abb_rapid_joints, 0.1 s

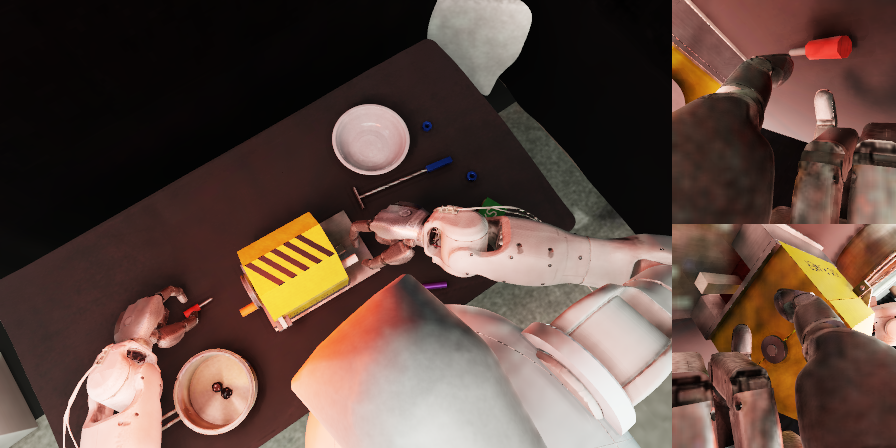R joints -7 -52 67 126 -109 6 -23, 317 -123 101, 5 58 -81, -97 23 11, 30, tips -53 -73 197, -50 -112 198, -28 -77 96, -8 -81 89, 10 -88 81. L joints 51 -64 20 87 -94 7 4, 456 226 41, -6 -46 -88, 99 6 -10, 28, tips -52 74 195, -51 110 195, -29 79 95, -10 81 92, 9 87 81. Camera 188 45 1038, 22 -17 -96, -61 -79 0
T_ROB_R: MoveAbsJ [-6.8,-51.6,66.7,126.4,-108.8,6.0,-23.0], vmax, fine, tool0;
T_ROB_R: g_MoveTo 30.5;
T_ROB_R: Set_thumb [-53.3,-73.1,197.1];
T_ROB_R: Set_index [-50.1,-112.0,197.7];
T_ROB_R: Set_middle [-28.1,-76.6,96.2];
T_ROB_R: Set_ring [-7.9,-81.0,89.3];
T_ROB_R: Set_little [9.6,-88.3,80.6];
T_ROB_L: MoveAbsJ [51.2,-63.5,20.1,86.5,-94.3,6.7,3.9], vmax, fine, tool0;
T_ROB_L: g_MoveTo 28.0;
T_ROB_L: Set_thumb [-52.4,74.3,195.0];
T_ROB_L: Set_index [-50.8,110.5,194.7];
T_ROB_L: Set_middle [-28.7,78.6,95.1];
T_ROB_L: Set_ring [-9.7,80.8,91.5];
T_ROB_L: Set_little [8.7,87.4,81.4];

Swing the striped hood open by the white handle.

T_ROB_R: MoveAbsJ [-8.0,-53.5,67.5,128.2,-106.6,5.8,-23.4], vmax, fine, tool0;
T_ROB_R: g_MoveTo 33.0;
T_ROB_R: Set_thumb [-53.2,-73.3,197.1];
T_ROB_R: Set_index [-49.9,-111.6,197.6];
T_ROB_L: g_MoveTo 30.0;
T_ROB_L: Set_thumb [-52.3,74.6,194.9];
T_ROB_L: Set_index [-50.7,110.4,194.6];
